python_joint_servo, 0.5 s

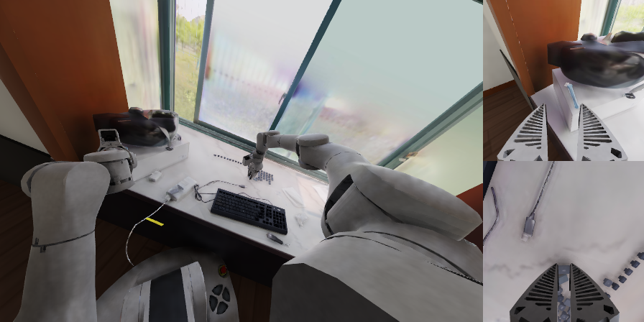R joints 31 -52 -116 -47 10 3 59, 558 -540 20, 4 -14 -99, 100 -2 5, 23. L joints 49 -12 15 -131 -19 74 47, 603 147 192, 81 17 -57, 20 -98 0, 69. Base. Head -29 44. Camera 51 -3 653, 63 -51 -59, -40 -86 31
right.servo_j([0.548, -0.899, -2.032, -0.812, 0.168, 0.045, 1.033])
right.gripper.move(0.023)
left.servo_j([0.857, -0.203, 0.256, -2.278, -0.338, 1.293, 0.821])
left.gripper.move(0.069)
base.move(0.000, 0.000, 0.000)
head.move(-0.513, 0.766)

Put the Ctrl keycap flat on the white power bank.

right.servo_j([0.586, -0.931, -2.041, -0.877, 0.168, 0.016, 1.052])
right.gripper.move(0.018)
left.servo_j([0.860, -0.202, 0.254, -2.282, -0.341, 1.295, 0.819])
left.gripper.move(0.070)
head.move(-0.513, 0.764)
